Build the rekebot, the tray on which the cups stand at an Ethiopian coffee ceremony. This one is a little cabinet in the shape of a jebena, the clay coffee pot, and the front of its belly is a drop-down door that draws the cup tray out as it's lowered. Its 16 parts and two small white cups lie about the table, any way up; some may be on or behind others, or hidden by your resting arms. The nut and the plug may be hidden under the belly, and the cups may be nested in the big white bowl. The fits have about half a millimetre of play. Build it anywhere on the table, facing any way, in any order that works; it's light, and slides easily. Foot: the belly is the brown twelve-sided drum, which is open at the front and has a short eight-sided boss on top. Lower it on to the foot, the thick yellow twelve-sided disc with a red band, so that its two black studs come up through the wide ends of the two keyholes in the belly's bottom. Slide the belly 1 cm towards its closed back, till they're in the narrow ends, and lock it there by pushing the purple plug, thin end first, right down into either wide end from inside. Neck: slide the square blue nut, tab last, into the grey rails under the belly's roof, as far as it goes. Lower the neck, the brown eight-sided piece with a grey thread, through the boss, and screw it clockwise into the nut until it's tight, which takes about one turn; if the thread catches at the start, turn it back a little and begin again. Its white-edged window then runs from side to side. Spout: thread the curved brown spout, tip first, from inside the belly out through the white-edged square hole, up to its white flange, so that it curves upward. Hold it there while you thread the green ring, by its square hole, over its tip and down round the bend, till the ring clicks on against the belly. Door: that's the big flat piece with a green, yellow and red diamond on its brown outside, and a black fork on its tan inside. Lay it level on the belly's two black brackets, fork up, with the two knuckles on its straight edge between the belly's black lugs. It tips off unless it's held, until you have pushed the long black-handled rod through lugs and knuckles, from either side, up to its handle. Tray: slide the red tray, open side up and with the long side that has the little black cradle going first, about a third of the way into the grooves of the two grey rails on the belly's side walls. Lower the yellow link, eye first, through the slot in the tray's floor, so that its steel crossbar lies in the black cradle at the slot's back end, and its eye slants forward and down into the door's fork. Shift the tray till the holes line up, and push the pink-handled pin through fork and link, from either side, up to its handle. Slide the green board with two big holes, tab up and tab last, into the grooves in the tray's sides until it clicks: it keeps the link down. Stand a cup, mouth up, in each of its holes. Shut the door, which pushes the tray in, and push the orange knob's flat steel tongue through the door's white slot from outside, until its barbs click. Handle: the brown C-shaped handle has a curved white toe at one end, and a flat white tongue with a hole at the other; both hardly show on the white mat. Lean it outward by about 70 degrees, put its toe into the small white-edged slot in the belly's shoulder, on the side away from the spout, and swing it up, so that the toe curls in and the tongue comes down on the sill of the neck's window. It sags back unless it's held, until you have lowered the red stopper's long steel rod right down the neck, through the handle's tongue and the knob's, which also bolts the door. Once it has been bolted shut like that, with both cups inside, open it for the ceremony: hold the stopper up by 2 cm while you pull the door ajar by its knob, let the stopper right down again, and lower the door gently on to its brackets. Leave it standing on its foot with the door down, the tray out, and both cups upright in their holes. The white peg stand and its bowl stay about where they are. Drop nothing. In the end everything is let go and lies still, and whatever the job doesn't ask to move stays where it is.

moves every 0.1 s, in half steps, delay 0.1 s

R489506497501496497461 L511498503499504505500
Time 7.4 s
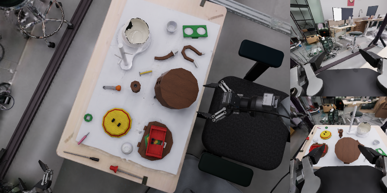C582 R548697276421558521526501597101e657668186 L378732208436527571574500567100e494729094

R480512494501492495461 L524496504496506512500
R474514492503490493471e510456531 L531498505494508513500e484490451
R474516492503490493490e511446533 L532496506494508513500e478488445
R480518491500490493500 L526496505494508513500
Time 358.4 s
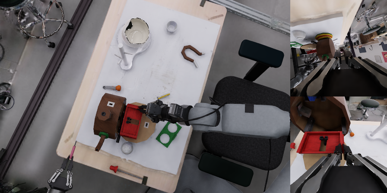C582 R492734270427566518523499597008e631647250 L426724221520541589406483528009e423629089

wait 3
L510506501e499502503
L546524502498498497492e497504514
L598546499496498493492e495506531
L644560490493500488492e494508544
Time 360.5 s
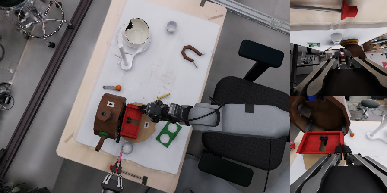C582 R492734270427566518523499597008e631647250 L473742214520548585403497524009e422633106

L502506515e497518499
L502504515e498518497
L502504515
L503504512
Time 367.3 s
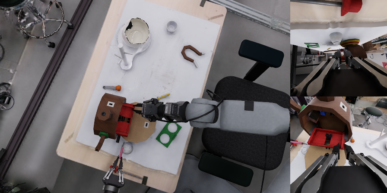C582 R487728269426566512507490599017e629646251 L474744217520548586403497524009e421637108

R504500502515472493500
R506500506516474495500
R507502508516476495500
R507502503515476493500
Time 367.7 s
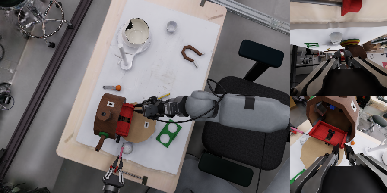C582 R489729269427568505486478597017e628645252 L474744217520548586403497524009e421637108

R505498504516476495500
R508496505516474495500
R509498504516474495500
R507496508517474497500
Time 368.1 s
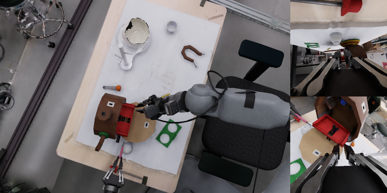C582 R491729269430572499466469589017e627645253 L474744217520548586403497524009e421637108

R509498504516472495500
R510498505516472495500
R510496505516470495500
R512498504517470494500
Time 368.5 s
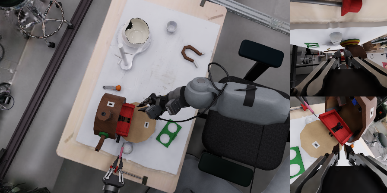C582 R493729269434575493447461575017e626644254 L474744217520548586403497524009e421637108

R513500506518468496500
R515502505517468494500
R515504510517470494500
R506500506511482498500
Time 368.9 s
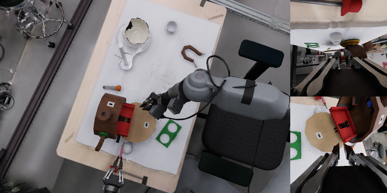C582 R497730270440579487430455555017e624642255 L474744217520548586403497524009e421637108

R508502505508484498500
R511506503511478495500
R509504504511480495500
R508504502510482497500
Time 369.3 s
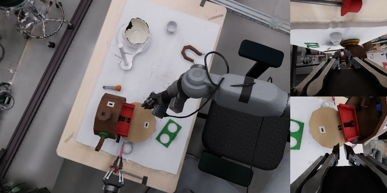C582 R499730271444581485421453540017e622640257 L474744217520548586403497524009e421637108

R508504502510482497500
R509504504510482497500
R507504503508484498500
R507504503506486499500
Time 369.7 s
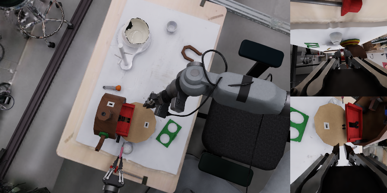C582 R500731272448584484416453526017e620639258 L474744217520548586403497524009e421637108

R508506502508486498500
R508508502507486496500
R507506500507486496500
R505504501505488497500
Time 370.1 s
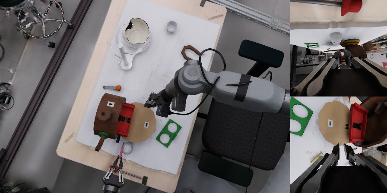C582 R502732272451586483413453514017e618638259 L474744217520548586403497524009e421637108

R506504499505488497500
R508506502508486498500
R509506499508484498500
R507506500507484496500
